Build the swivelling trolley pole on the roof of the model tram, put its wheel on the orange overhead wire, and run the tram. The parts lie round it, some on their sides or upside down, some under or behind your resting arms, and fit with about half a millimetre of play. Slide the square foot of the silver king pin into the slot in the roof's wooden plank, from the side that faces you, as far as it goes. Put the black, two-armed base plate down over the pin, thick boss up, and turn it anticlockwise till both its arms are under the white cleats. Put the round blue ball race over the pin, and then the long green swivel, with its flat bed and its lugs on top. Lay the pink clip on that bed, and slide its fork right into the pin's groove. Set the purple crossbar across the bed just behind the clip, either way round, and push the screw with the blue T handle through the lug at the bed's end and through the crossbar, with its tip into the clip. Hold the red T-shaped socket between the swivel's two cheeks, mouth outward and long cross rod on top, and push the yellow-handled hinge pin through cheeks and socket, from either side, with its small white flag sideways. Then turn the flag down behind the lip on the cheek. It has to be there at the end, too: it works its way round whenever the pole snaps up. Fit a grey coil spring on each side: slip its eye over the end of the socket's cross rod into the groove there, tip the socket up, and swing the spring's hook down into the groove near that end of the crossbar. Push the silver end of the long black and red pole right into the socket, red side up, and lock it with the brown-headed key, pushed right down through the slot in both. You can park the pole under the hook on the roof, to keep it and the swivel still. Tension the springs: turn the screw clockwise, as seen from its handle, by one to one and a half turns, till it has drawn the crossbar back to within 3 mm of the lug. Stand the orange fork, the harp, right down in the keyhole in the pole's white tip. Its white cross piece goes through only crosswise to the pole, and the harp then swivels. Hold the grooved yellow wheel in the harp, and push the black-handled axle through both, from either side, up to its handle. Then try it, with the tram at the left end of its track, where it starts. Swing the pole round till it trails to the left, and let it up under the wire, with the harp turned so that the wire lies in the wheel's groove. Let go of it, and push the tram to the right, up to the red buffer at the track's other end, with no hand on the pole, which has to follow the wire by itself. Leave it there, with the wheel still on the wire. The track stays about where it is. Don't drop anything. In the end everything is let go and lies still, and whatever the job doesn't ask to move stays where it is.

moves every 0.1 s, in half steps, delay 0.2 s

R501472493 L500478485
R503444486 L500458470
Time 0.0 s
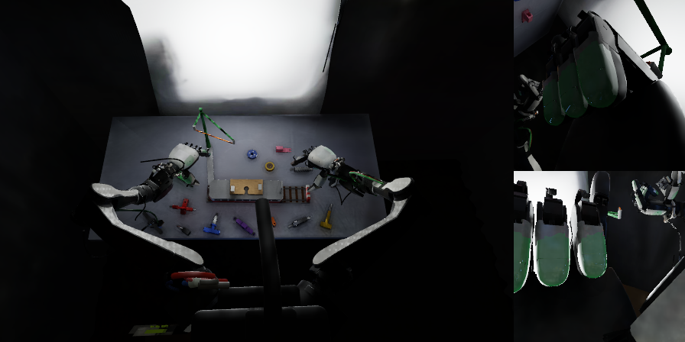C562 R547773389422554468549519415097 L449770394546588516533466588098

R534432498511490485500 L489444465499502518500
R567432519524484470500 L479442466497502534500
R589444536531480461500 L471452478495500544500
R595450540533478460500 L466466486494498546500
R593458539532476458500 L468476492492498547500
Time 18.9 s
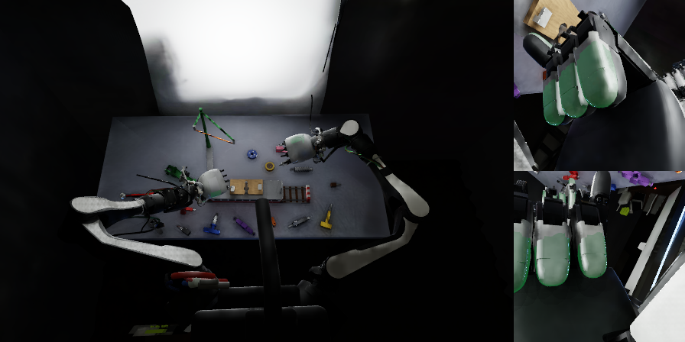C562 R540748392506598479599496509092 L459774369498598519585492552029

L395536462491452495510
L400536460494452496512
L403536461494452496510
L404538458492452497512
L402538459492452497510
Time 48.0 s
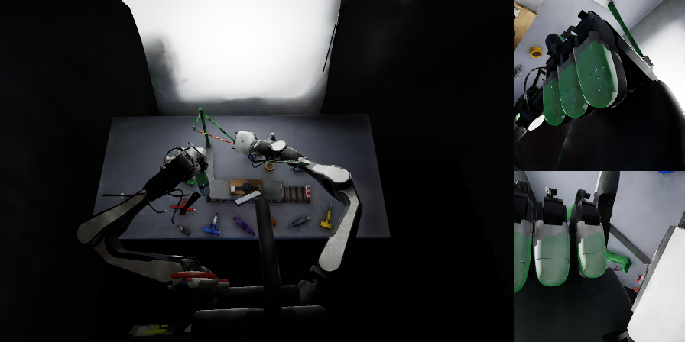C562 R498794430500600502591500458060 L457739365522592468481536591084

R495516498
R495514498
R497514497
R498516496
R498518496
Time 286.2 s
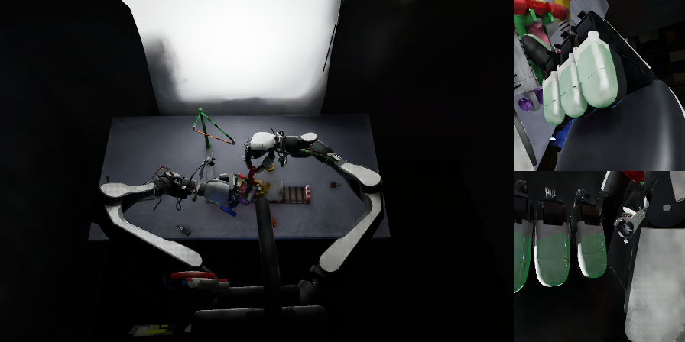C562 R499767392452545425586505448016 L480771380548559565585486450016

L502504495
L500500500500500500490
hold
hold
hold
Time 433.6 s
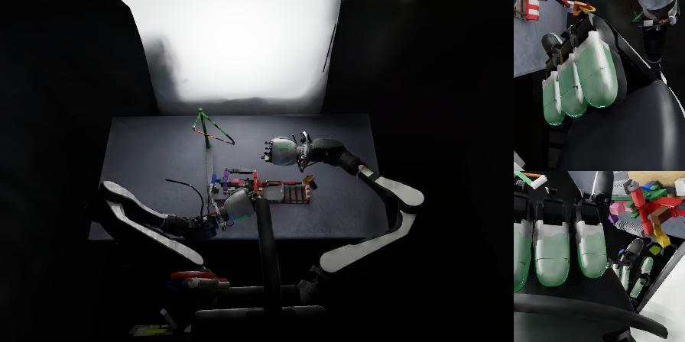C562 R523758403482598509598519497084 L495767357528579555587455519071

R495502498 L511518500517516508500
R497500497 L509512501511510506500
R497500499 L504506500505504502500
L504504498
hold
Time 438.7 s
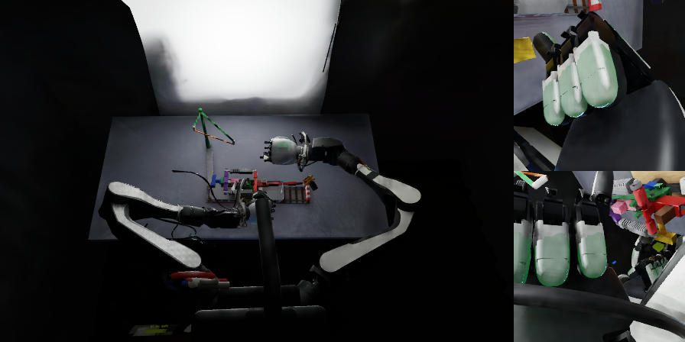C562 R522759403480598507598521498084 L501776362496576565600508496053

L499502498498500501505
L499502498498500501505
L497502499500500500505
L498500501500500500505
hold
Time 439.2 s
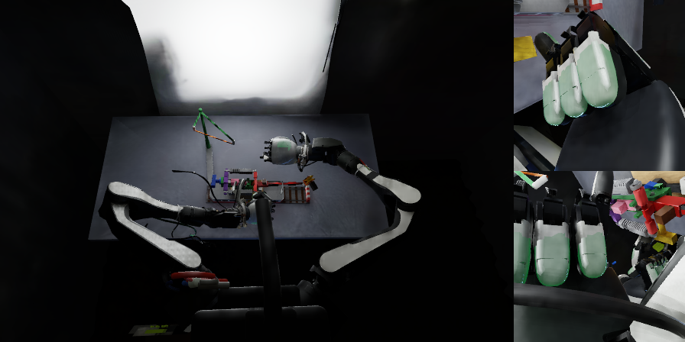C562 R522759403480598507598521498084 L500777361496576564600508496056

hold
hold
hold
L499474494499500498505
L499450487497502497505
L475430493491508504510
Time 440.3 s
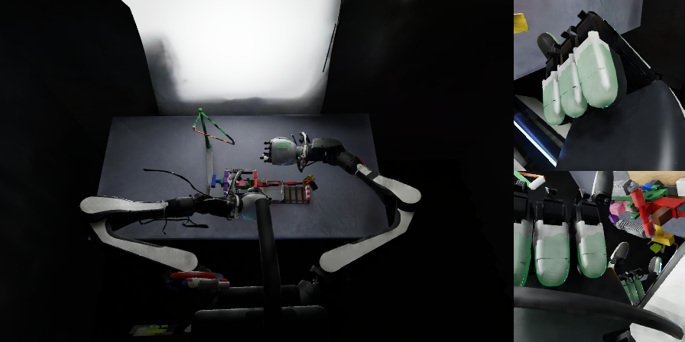C562 R522759402482598508598518500084 L493763358497585553598514483064

R517498443533478475484 L419460528478516514516
R518498440536478478487 L434466524481514511513
R522500439537482480483 L454476515484510509511
R523502436540484481489 L469482513490506507509
R523500436541488480485 L488490507496504502507
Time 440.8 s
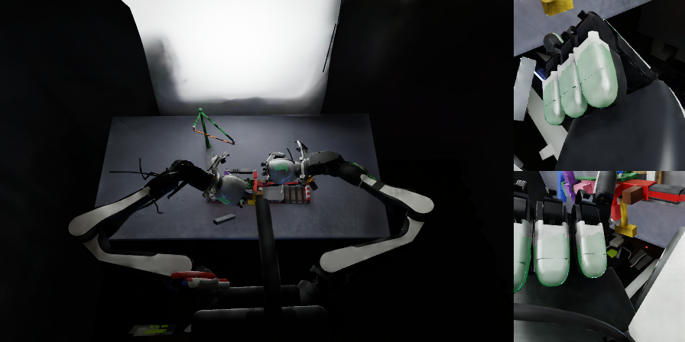C562 R523759391496594533598497521069 L475754363491593536592522467080

R525502437541494478489 L497496503498502501505
R523504442541502474488
R522508445538506471493
R516510452531508465493
R514516457525512461495
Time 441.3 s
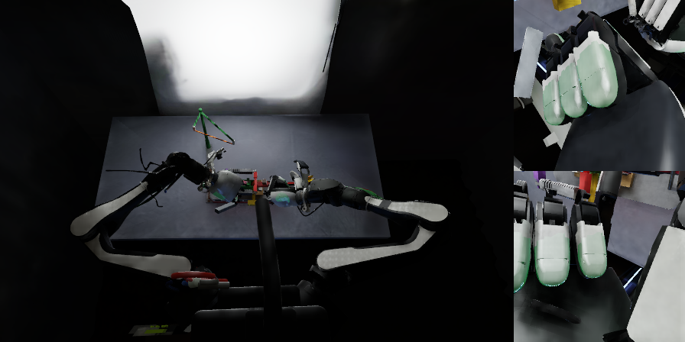C562 R526758379505576565593473525051 L472753364490594533591522464083

R505506472526504454494
R501508478518502451500
R505526476499504448494
R505530476498498440500
R502534480493490442500
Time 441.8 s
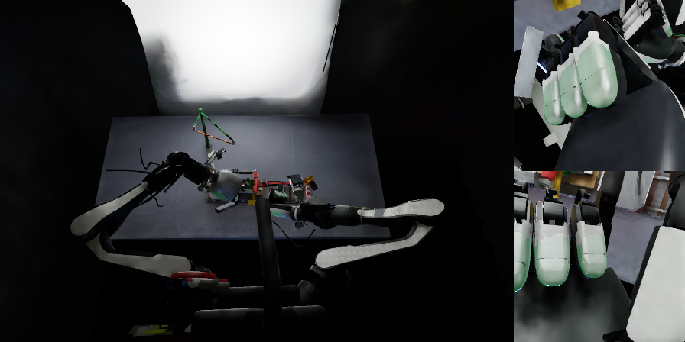C562 R530759373528550582580441509042 L472753364490594533591522464083

R497530488493480449500
R500528496496478454500
R509530501498476455500
R509530501503472457500
R510530502508472457500
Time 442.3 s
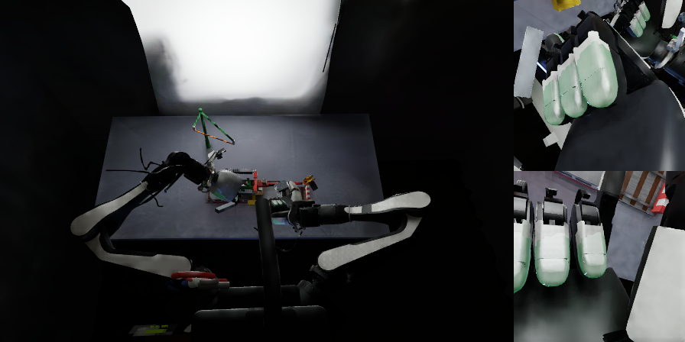C562 R531765371537532587540410516039 L472752364490594533591522464083

R509532501512472458500
R507532501515472459500
R504528498514476468500
R503524497515482474500
R501518497512486482500
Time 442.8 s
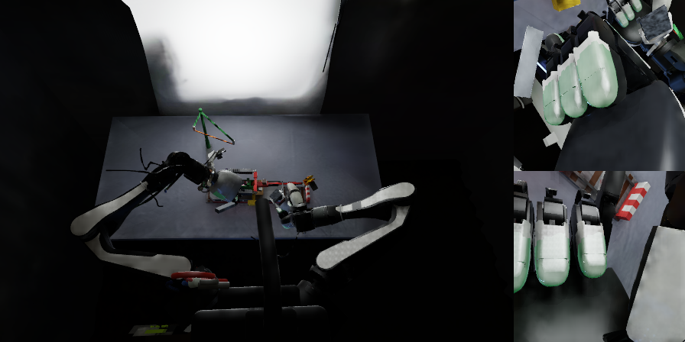C562 R534771372524512596503401511039 L472752364490594533591522464083

R498514496507490486500
R498508496501496493500
R499504498
hold
hold
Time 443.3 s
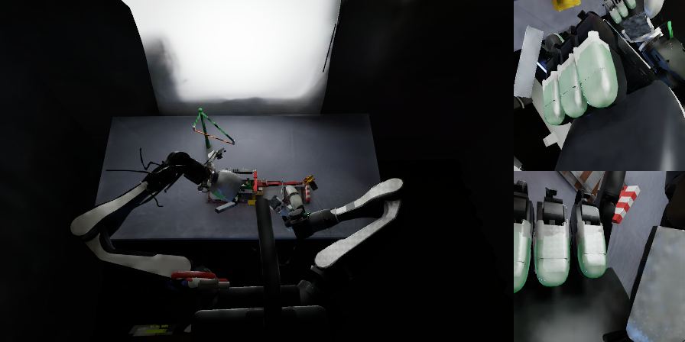C562 R534774372517502599491401504039 L472752364490594533591522464083

hold
R500498515502498499500
R501496528
R504496524
R503496523
R508498523
R508498525
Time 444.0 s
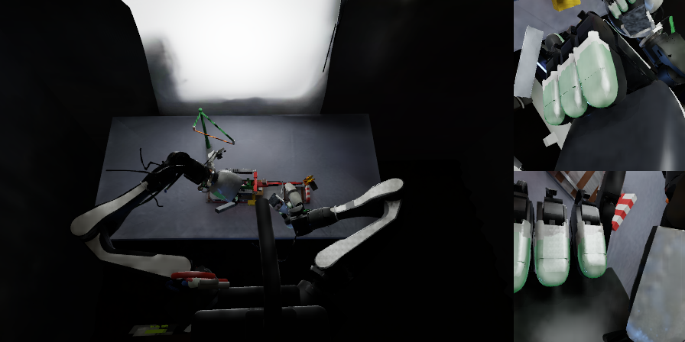C562 R534775375515502599490401504039 L472752364490594533591522464083

R508498518
R506498515
R504498515
R505498517
R508496518
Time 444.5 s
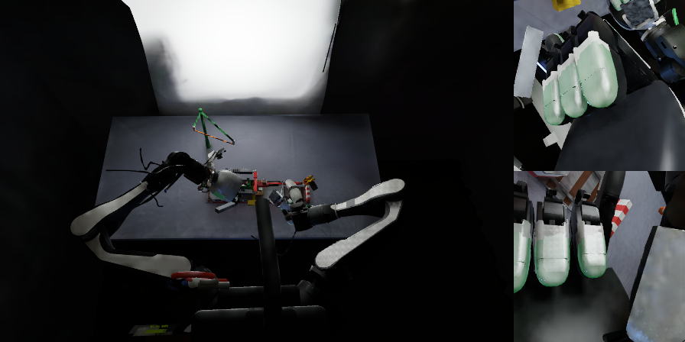C562 R534775379515502599490401504039 L472752364490594533591522464083

R506498515
R506498508
R504498505
R503498501500500500463
R503498503500500500463
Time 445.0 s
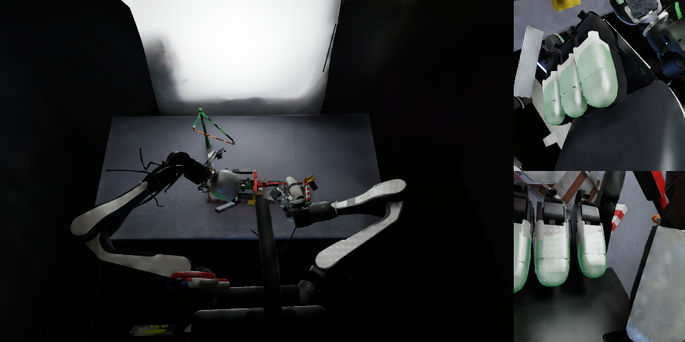C562 R535775381515502599490401504039 L472752364490594533591522464083

R503498503502502499477
R503498501500502500493
R500500500500500500493
R500500500500500500493
hold
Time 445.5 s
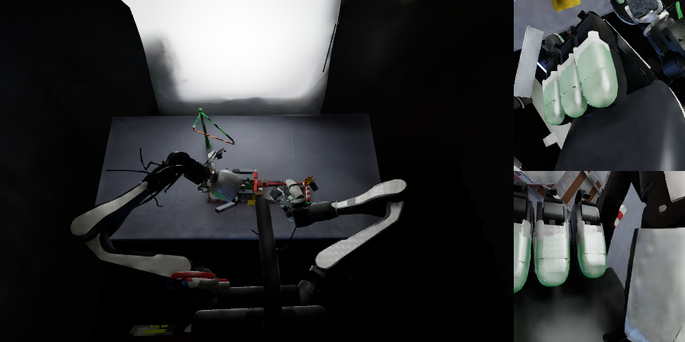C562 R535775381515502599489401504011 L472752364490594533591522464083

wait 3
R502516499500500511493
R503532497499502524493
R502534506499494524493
R499528518499484518493
R498512531499478509493
R499502538499474503493
R502492536500480496493
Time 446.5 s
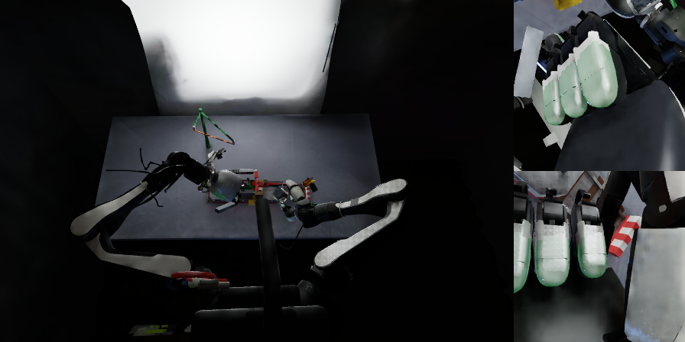C562 R535779384510504599504400503011 L472752364490594533591522464083

R503486532501486493493
R504484529502488490493
R501482528503486488493
R498486531503486492493
R494492531501484497493
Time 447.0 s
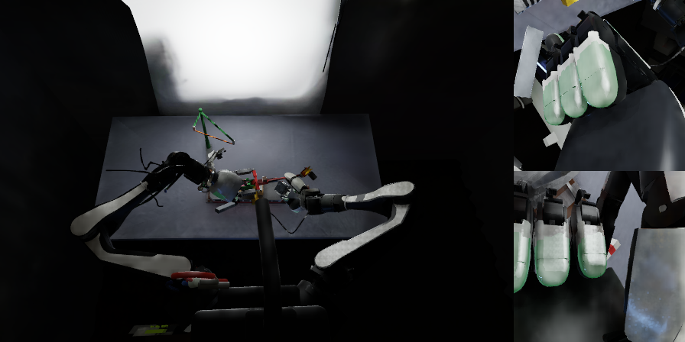C562 R534778391492503600498400503011 L472752364490594533591522464083

R491498530500482500493
R491500530501482502493
R490500528499484503493
R492500527498486501493
R490500528500486500493
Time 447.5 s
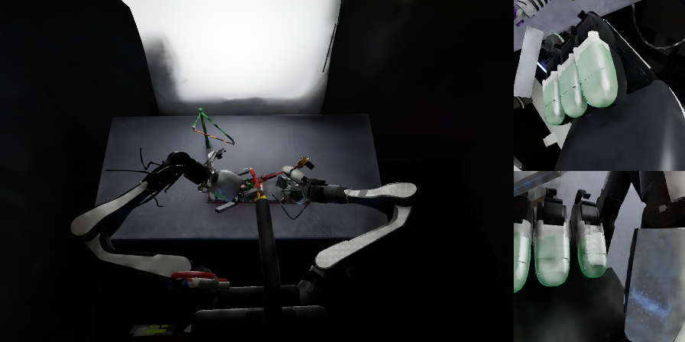C562 R532776397475503597494400501011 L472752364490594533591522464084

R489496531504486500493
R486486532508484492493
R481478532509480485493
R476470536513478479493
R474468535513476479493
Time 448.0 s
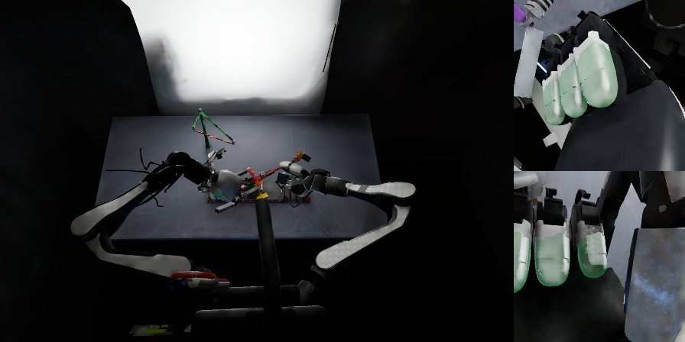C562 R529776402462502592491400498011 L472752364490594533591522464084

R467476536514486487493
R465482539515498494493
R463494535512506502493
R460500534511510506493
R457506532509514511493
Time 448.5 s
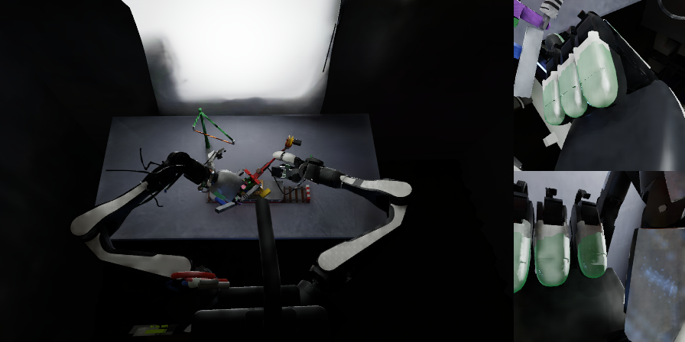C562 R521769410449496586480403484011 L472752364490594533591522464084

R451506528509514511493
R447502525506500508493
R446500521504486505493
R454498520502480504493
R461500517499480503493
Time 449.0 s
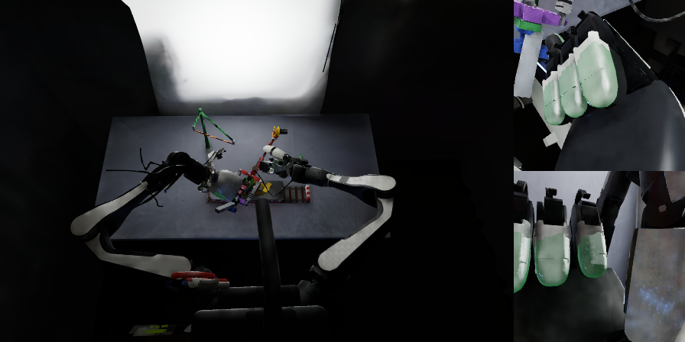C562 R512769417455486588486404478011 L472752364490594533591522464084

R467500514499482503493
R468500512499484503493
R480500509499490503493
R481500506499492503493
R483500505499490503493
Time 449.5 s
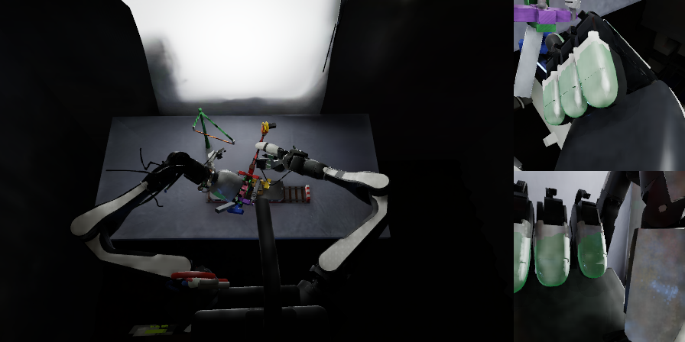C562 R504769420441486579490404475011 L472752364490594533591522464084

R481500506499490503493
R487500506
R486500504501494502493
R484500503500492500493
R485500504500490500493
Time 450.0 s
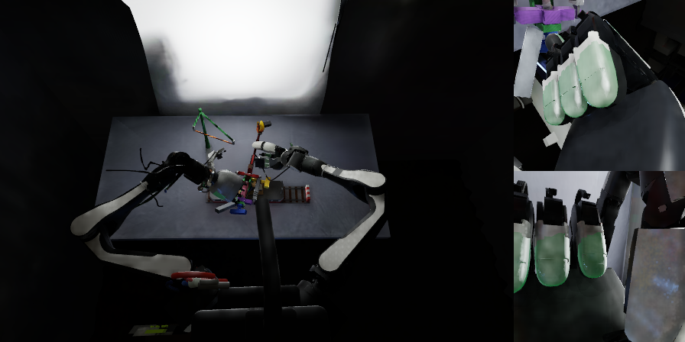C562 R501769421436486575492404475011 L472752364490594533591522464084

R486500504498494501493
R493500503
hold
hold
hold
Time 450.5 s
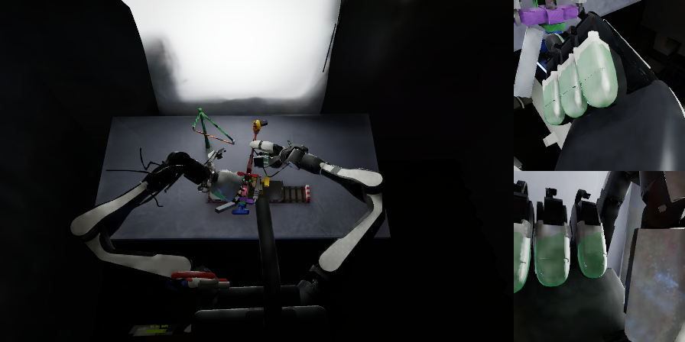C562 R498769421431486571494404474011 L472752364490594533591522464084

L493490490507506501495
L485480480513512501495
L474464459511516504480
L464452446506512508481
L467448449493494503476
L472450455483476496486
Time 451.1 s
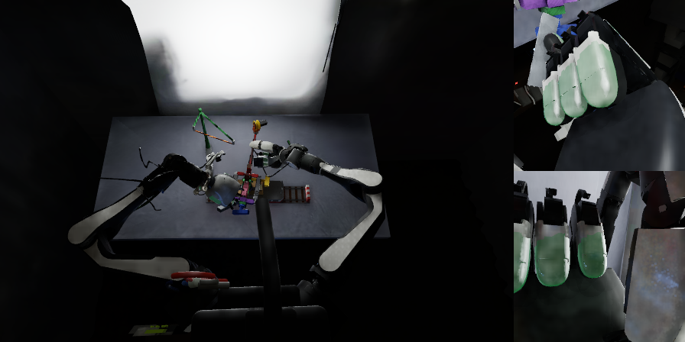C562 R498769422431486571494403475011 L470749361491592538587526459078

L483462475477464492483
L491470489473462492489
L499482503468462496487
L502490514467462499492
L509496520466464502494
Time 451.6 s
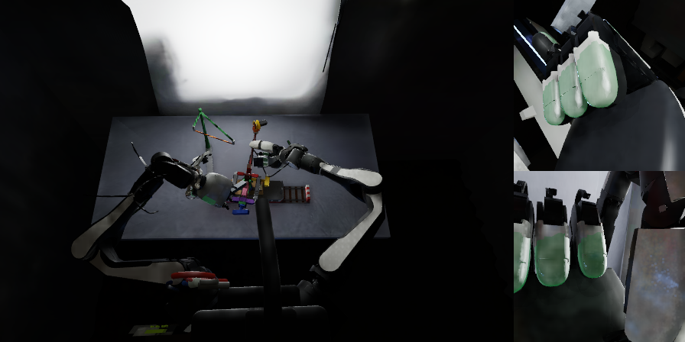C562 R498769422431486571494403475011 L464739351484598515595519475046

L509498522464464502500
L510500524464464502500
L510500524464464502500
L509502522464464502500
L509502522464462502500
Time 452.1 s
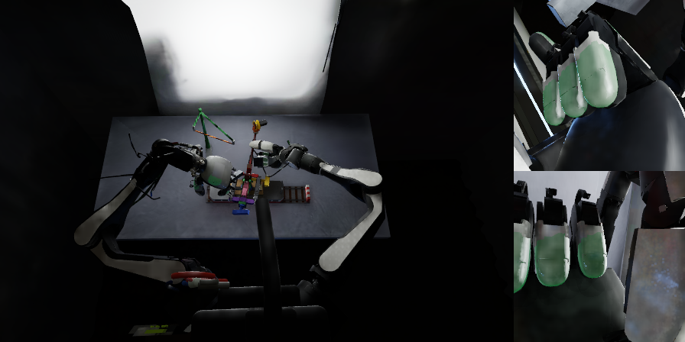C562 R498769422431486571494403475011 L465737354484597479599517503040

L509502522464462502500
L509502522464464502500
L509502520464464502500
L507502521463462505500
L508504523463462505500
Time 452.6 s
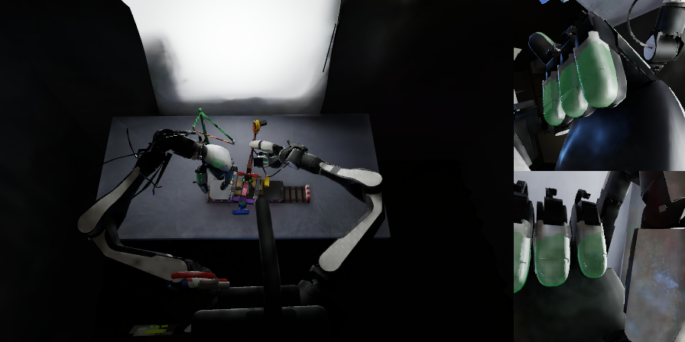C562 R498769422431486571494403475011 L467737358495584446593523528040

L508504523464464502500
L507504521464464502500
L507504521462464503500
L507506521463464505500
L507506521463464505500
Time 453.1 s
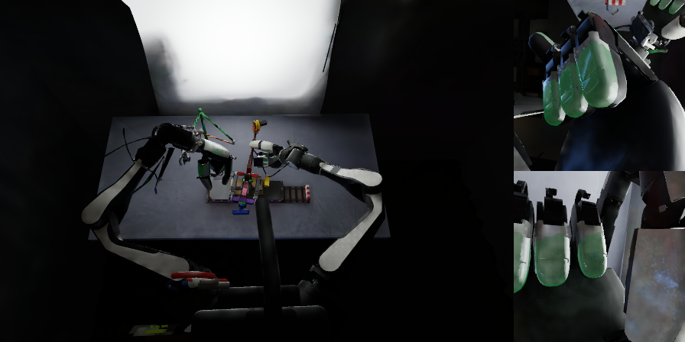C562 R498769422431486571494403475011 L469737362515562423580538546040

L506504519464464502500
L504506520462464503500
L504506520462464503500
L504506520463466505500
L506506519460466504500
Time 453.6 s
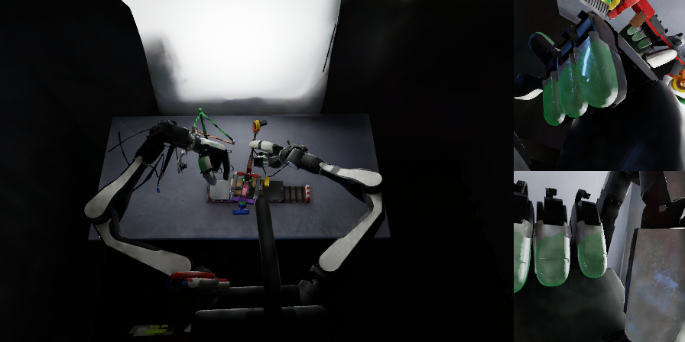C562 R498769422431486571494403475011 L471737366540534415563557553040

L506506519460466504500
L508510523461466506500
L508514525461466506500
L513526531462466508500
L516538537462466508500
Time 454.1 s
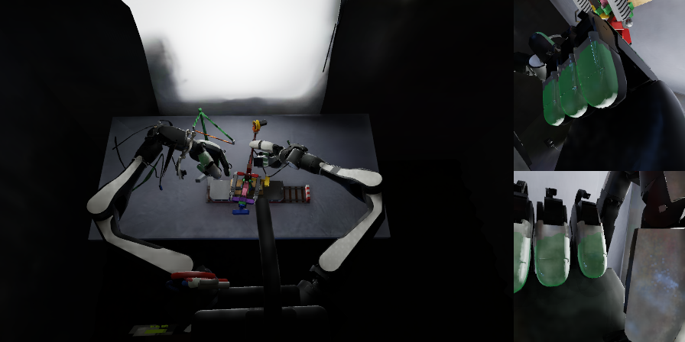C562 R498769422431486571494403475011 L473737371565507424545577546040

L512528523478482505500
L506516508494496502500
L503504501
hold
hold
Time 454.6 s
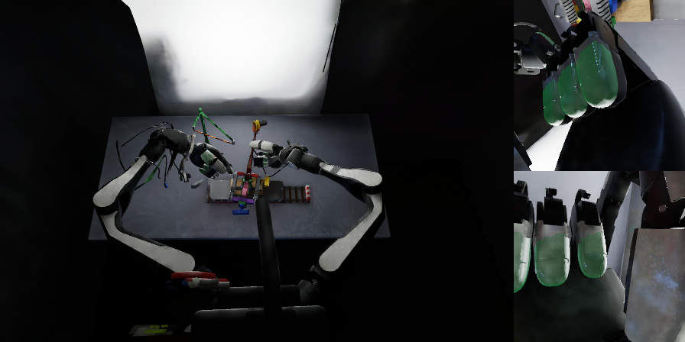C562 R498769422431486571494403475011 L476742377577495437535587536040

hold
L512526523485484504500
L525550548471470508500
L534576564468464512500
L540586568468462512500
L545592570470460511500
L547596569472462510500
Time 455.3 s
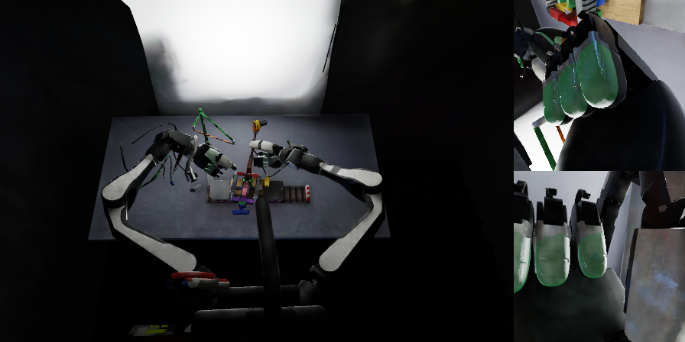C562 R498769422431486571494403475011 L480751387589489456524593527040

L545590564487474510500
L541584556498486510500
L533560540503496507500
L524542527505502507500
L516522513
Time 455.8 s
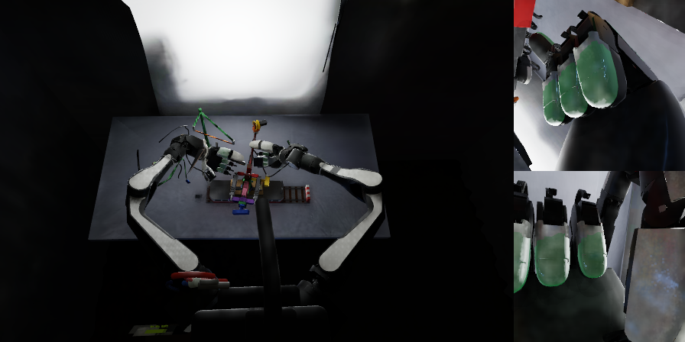C562 R498769422431486571494403475011 L488770402598492481511598518040

L509510505
L502502499
L499502498
hold
L496498506503496503500
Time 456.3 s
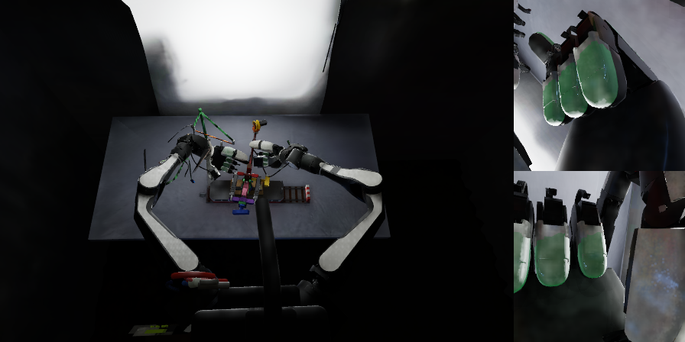C562 R498769422431486571494403475011 L491774405598494480510598520040

L493496514507494506500
L509494507505496502500
L518494501
L526494495
L521496493
L518496497
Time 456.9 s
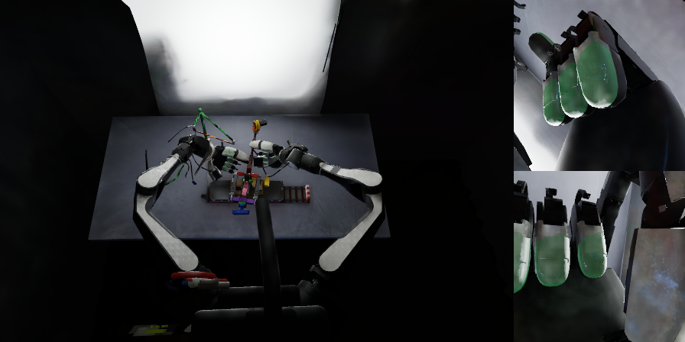C562 R498769422431486571494403475011 L492775406598498482506597522040

L516496497
L519496498
L520496496
L520496496
L514496496
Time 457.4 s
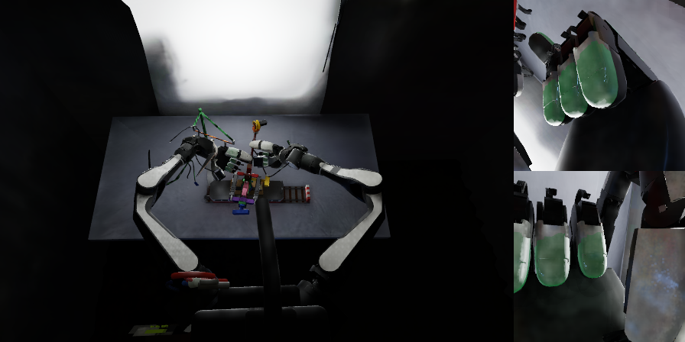C562 R498769422431486571494403475011 L495774405599498483506597522040

L508496499
L504498500500502500462
L504498500500502500462
L504496500499500498476
L501502502500500500490
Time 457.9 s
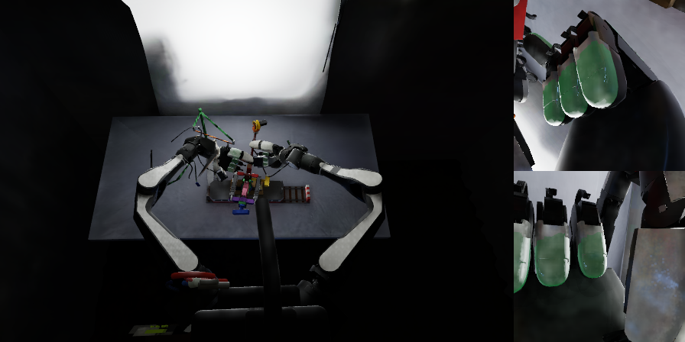C562 R498769422431486571494403475011 L497774405598498482506597522026

L501502502500500500490
L501502502500500500490
hold
hold
hold
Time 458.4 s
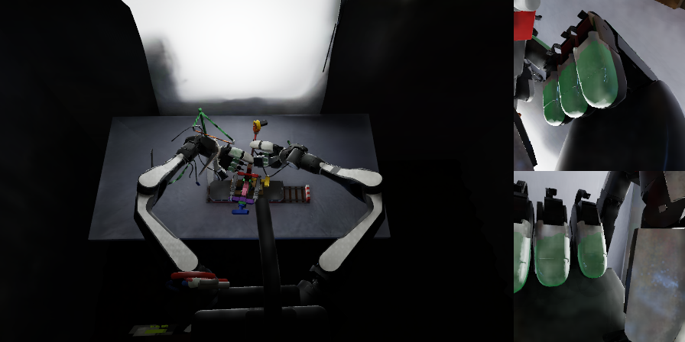C562 R499770422432487572493403476011 L498773404598497481507597522013

hold
R498498501501498502530
R500498500501500502530
R498498501501500502523
R502504499499500498514
R504504498499500498510
R502504499499500498507
R502502499499500498506
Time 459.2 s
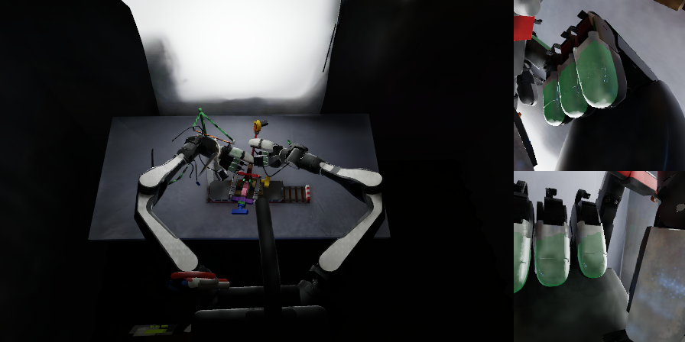C562 R498769422432485571495403474029 L498773404598497481507597522013

R503502501500500500505
hold
hold
hold
hold
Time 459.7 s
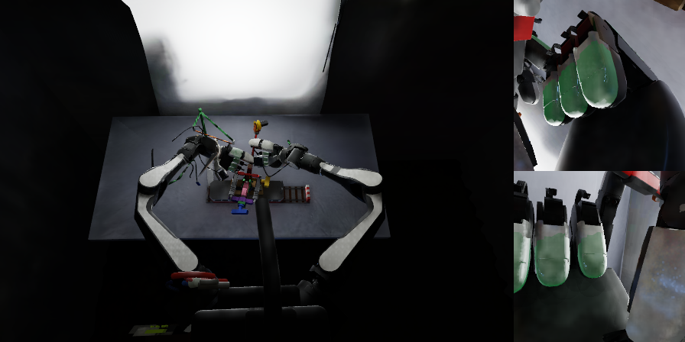C562 R498769422431485571494403475031 L498773404598497481507597522013

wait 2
R527500493499502498506
R557500486499504498506
R563450480492516508525
R561402480485530515524
R536366478483536522534
R518362477483536527527
R511400474484534529530
